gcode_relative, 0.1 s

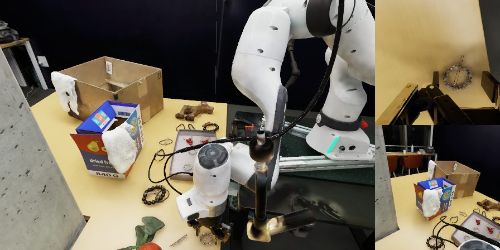R 414 404 19, -2 0 -100, -97 24 2, 59. Camera 404 752 683, 17 -80 -57, -98 -21 0

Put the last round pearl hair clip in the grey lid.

G91 G1 X0.4 Y-0.2 Z-0.7 A0.0 B0.0 C0.0 S58.7
